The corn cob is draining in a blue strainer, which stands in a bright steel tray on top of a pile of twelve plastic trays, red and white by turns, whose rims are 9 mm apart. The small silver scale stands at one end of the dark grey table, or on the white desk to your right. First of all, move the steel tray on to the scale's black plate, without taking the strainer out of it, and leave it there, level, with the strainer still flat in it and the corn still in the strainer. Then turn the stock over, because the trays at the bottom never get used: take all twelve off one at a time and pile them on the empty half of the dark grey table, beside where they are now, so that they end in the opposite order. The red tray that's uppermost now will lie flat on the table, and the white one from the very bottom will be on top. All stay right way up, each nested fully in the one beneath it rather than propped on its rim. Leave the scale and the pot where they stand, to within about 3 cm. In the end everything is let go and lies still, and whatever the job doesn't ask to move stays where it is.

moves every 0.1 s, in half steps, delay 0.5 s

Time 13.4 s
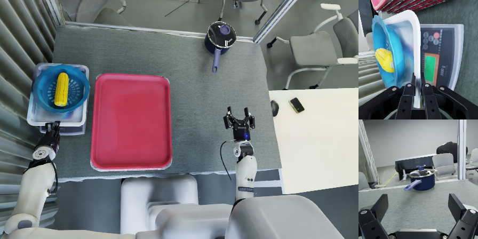C570 R614737350493501600599515507088e613729229 L417757321497561579497421561011e431689222

L502512498
L502516496
L500500500
L500500500
hold
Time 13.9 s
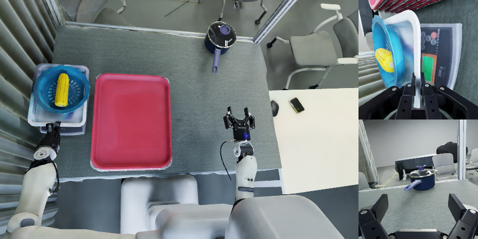C570 R614737350493501600599515507088e613729229 L417759322497560580498420560011e432690223

hold
hold
hold
hold
R500500500500500500460 L500502500502500500514
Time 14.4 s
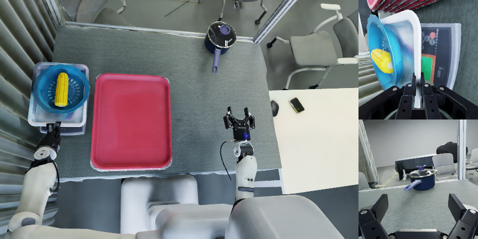C570 R614737350493501600599515507088e613729229 L417760322497561579498421561010e432691223

R500500500500500500460 L500504500502500500511
R500500500500500500464 L500508496498500500522
R500500500500500500483 L500508496498500500515
R500500500500500500493 L500506496498500500509
L500506496
L500506496
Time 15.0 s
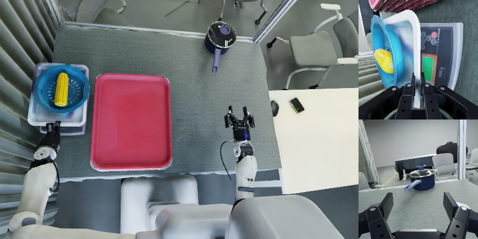C570 R614737350493501600599515507057e613729229 L417760322497559581498419559019e432691224

L500504496
hold
L501502484
L502502470
Re518498499 L498500468
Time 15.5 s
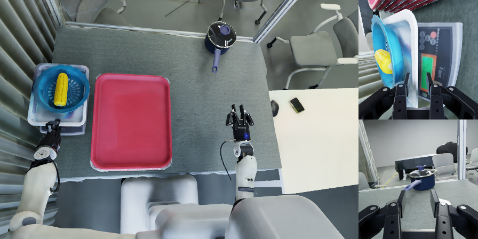C570 R614737350493501600599515507040e613729229 L417760322497560580498420560033e432691223

Re522496499 L498500470
L498484460500498500507
L498470454500498500507
L496476468
L495474486
L496466498
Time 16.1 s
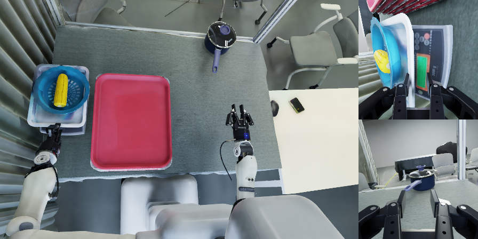C570 R614737350493501600599514507040e614729229 L418760317498560580498420560033e430688219

L496464500
Re516498499 L498472498
Re518496499 L496478498
L496482500
L498484500
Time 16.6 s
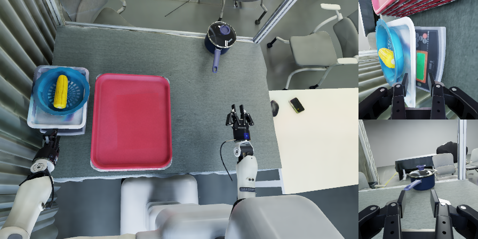C570 R614737350493501600599515507040e616729229 L418752311497560580497420560039e427680214

L498484500
L496482500
L496484500
L498490500
L498496500
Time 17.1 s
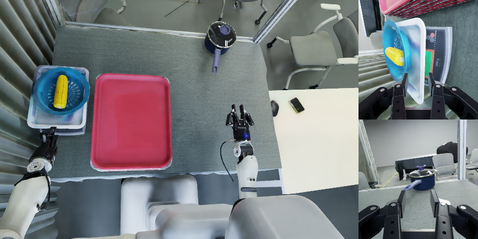C570 R614737350493501600599514507040e617728229 L418748310497560580497420560039e425675213

hold
hold
hold
hold
hold
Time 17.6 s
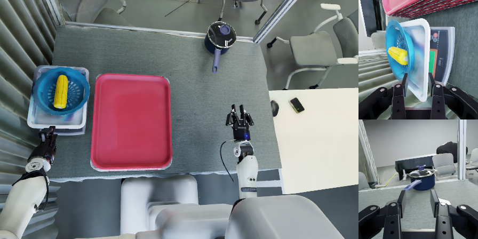C570 R614737350493501600599515507040e617728229 L418746310497560580497420560039e425673213

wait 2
L502500502e500500502
L506500504500500496500e500500504
L514500507501498490500e500500506
L517498511501496486500e500500508
L525496515501494484500e499500512
L531496518501492480500e499500514
L533496520501492476500e499498518
L537494522499490472500e499498520
L541492524500490470500e501496522
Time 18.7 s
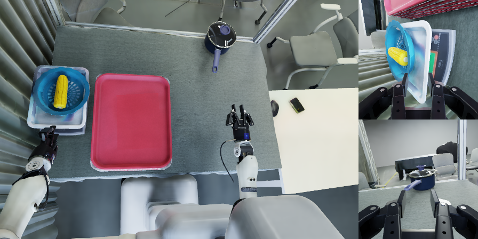C570 R614737350493501600599515507040e617728229 L420746311499560580491420560039e425673214

L541492524500488470500e501496522
L541490524498486468500e501494524
L543490522496486466500e501492524
L543488522496486466500e501490526
L541488520494484466500e501488526
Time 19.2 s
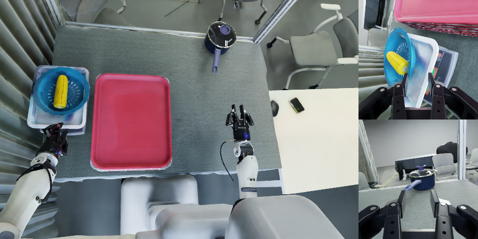C570 R614737350493501600599515507040e617728229 L428746315505561579466427559039e425672219

L539486518492482466500e501486526
L537486516492482466500e501484524
L533486514490482467500e501482524
L531486512490480467500e501480524
L528486509488480469500e501478522
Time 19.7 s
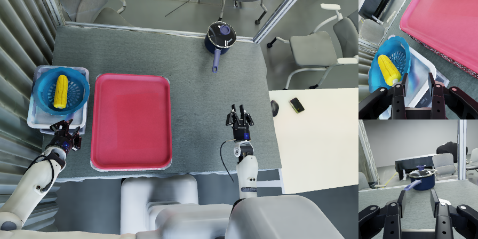C570 R614737350493501600599515507040e617728229 L439745319514562577435447555039e425670224

L526486505487480471500e501478520
L524486503487478471500e501478518
L520488499485478471500e501476516
L516486499485480475500e501476514
L514486499485480477500e501476512
